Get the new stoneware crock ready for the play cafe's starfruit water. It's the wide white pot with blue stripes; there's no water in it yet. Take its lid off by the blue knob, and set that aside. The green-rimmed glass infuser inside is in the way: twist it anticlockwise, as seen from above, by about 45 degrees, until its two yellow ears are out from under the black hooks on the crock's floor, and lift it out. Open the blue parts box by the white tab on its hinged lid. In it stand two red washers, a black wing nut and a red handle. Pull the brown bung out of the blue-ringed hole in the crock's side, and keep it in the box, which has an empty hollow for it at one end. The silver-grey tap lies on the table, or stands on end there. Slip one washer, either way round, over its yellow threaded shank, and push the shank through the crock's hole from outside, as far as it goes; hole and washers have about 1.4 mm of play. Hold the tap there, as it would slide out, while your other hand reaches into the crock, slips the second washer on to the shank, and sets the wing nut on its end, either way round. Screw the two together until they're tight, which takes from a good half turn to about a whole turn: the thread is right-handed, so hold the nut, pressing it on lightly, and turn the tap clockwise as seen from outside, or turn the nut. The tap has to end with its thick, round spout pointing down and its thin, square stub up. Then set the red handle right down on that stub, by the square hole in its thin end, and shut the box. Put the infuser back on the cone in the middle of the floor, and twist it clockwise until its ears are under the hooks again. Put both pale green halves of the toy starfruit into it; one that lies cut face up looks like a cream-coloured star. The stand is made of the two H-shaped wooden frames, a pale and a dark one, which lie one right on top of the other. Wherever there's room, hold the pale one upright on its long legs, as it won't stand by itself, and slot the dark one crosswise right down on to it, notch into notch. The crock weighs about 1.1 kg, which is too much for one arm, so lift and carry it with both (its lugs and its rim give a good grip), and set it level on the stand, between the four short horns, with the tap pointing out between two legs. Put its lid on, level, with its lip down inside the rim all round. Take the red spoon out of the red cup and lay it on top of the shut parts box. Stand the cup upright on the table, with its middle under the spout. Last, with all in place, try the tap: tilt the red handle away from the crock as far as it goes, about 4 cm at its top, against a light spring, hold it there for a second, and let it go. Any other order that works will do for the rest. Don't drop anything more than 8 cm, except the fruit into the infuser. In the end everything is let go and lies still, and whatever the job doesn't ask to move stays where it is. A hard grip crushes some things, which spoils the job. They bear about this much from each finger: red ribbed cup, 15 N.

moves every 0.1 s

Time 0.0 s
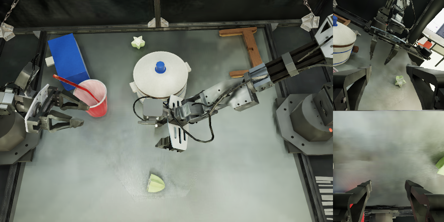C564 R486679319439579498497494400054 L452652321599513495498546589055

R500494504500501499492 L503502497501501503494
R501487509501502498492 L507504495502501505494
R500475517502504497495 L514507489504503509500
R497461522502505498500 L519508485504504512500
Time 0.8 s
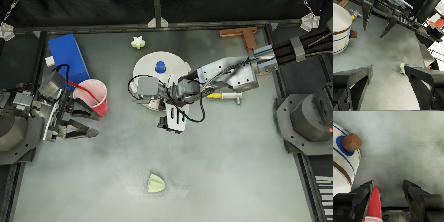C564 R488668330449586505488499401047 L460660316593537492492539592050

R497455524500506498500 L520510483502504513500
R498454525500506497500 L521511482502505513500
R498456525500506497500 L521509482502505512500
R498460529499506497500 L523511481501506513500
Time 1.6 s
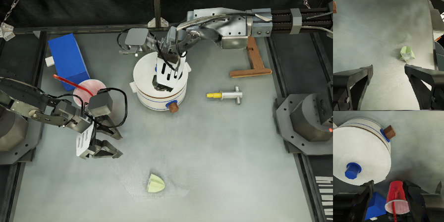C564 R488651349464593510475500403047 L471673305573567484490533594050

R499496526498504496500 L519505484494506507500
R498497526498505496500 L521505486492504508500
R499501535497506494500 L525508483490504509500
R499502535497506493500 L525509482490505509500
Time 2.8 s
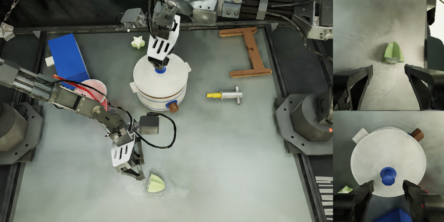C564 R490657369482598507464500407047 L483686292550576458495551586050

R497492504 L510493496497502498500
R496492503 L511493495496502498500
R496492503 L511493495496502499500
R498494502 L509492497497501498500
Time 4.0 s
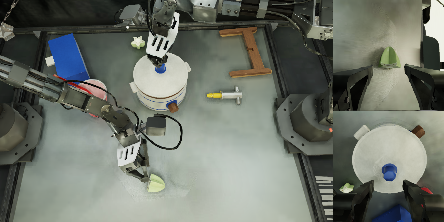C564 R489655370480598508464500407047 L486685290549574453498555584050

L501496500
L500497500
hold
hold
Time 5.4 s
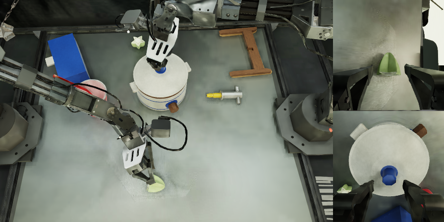C564 R488660370479597508464500407047 L490687288550572453497556583050

R501518499 L500510491
R501515499 L500510492
R501514499 L501510492
R501515498 L502511491
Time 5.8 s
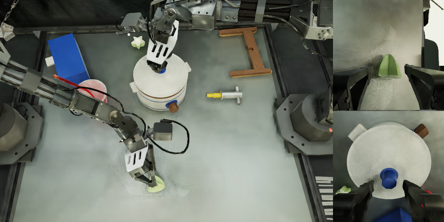C564 R488662370479597508464500407047 L491689287550572453497556583050

R501514498 L501509492
R501512499 L500509492
R501511498 L500509493
R501510499 L499508493
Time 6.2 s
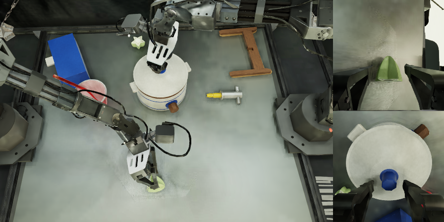C564 R488663370479597508464500407047 L492691286550572453497556583050

R501510498 L498506494
R501507499 L498505495
R501504499 L498505495
L498505495
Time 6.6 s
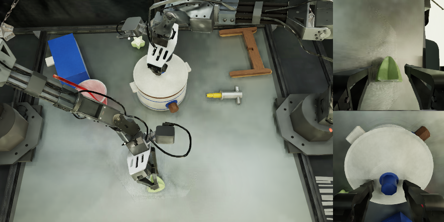C564 R488665369481598507464500407047 L492691286550572453497556583050

L498504495
L498503496
L499502497
hold
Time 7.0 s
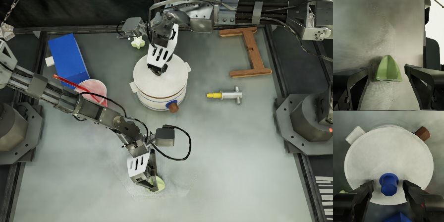C564 R488665369481598507464500407047 L492692285549573452498555583050

hold
hold
R500500500500500500460 L499500500500500500460
R499501500500500500460 L499500500500500500460
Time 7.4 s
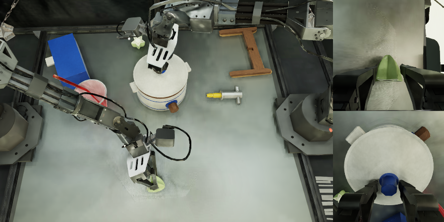C564 R488665369481598507464500407029 L492692285549573452498556583032

R500500500500500500468 L500500500499500500465
R499500500500500500477 L499500500499500500473
R499500500500500500477 L499500500500500500473
R500500500500500500477 L499501501500500501474
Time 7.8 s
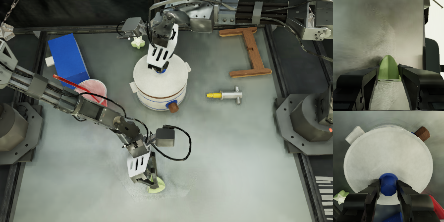C564 R488665369481598507464500407024 L492692285550572452499556583027

hold
hold
hold
hold
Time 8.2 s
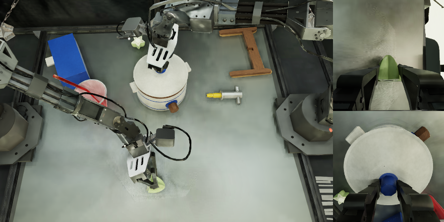C564 R488665369481598507464500407024 L492692285549573452498556583027

R500498500
R500495500
R500488500
R499481500
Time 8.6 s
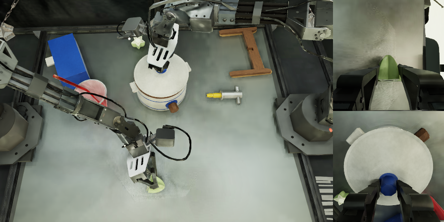C564 R489664369482598507464500407024 L492692285549573452498556583027

R498473501
R498467502
R498466501
R499465499501500503490
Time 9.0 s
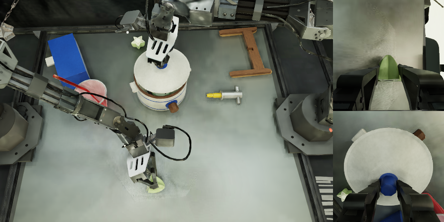C564 R490659369484599506464500407024 L492692285549573452498556583027

R507471492501501503490 L500496500
R516475486501502502490 L500491500
R525483478501502502490 L500487500
R530490472501502501490 L502482501
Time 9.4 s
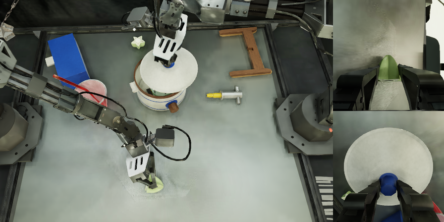C564 R496654365485599507461500408024 L491692285547574452497556583027

R530495472 L503478501
R531496473501502501490 L505477504498498499490
R531498474 L507478508497496500490
R532499474501502502490 L507479513497495500490
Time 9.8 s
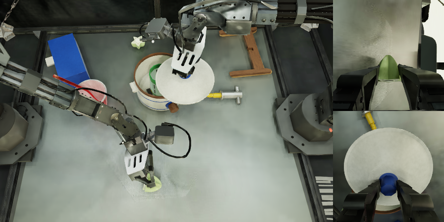C564 R508656357486599508458501409024 L490688285546574451494557582027

R521498482 L508482512498496499490
R522499482 L509482517496494500490
R527502479500501502490 L509481521494493503490
R531503474500501503490 L510480527493490504490
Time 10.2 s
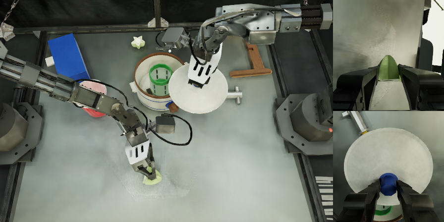C564 R517657351485599508456501410024 L490685290545574450486561578027

R520501482 L509483521496493501490
R518505481 L509482521496493502490
R520511477501499502490 L509480523494492504490
R522514473501498502490 L509479528493490505490
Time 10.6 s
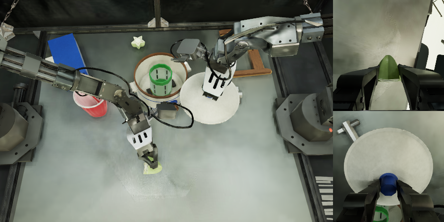C564 R525660344483598508456500410024 L491682296543574449475564572027

R517518470501497502490 L509479532494490505490
R514522470500497502490 L509479531494490505490
R512525470500497502490 L508478530494490506490
R511527470500496501490 L508478531494490506490
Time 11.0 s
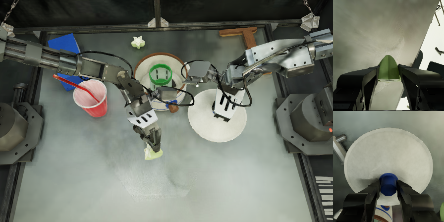C564 R530668334481598508459499409024 L492678306541575448460566563027

R509528470500496501490 L508478532494490506490
R510529470500496501490 L508478533494490506490
R509531473500496500490 L507478536494489508490
R509533476500496499490 L507478539494488510490
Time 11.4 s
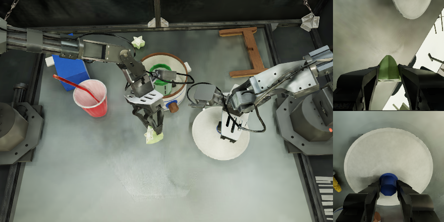C564 R533677324480598506462498407024 L492672316539575447445565552027

R506525484 L506483531496491507490
R504521490 L506485532496491509490
R503521495 L507486534495489512490
R502517497 L507486540495487514490
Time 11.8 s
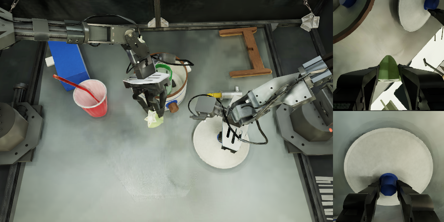C564 R534684320480598506463498407024 L493668327533577446429558540027

R501513498 L507488541495487515490
R502508499 L507488540497487515490
R502506499 L506489538497488515490
R502504499 L506489538498488515490
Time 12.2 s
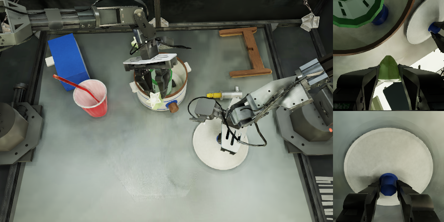C564 R534686320480598506463498407024 L494666339524581446413543525027

R502503499 L505489538499487515490
R502503499 L505488538501487515490
R502503499 L505488538502487515490
R502502500 L505488537503487514490
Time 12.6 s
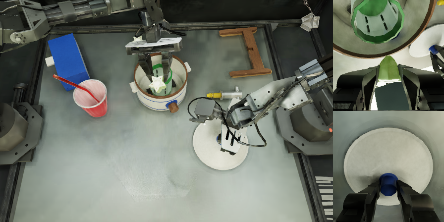C564 R534687320480598506464498407024 L495664352515585449403523510027

R502502500 L504488537503486513490
R502501500 L503489526502490508490
R502501500 L501491523502491506490
L502492522503491506490
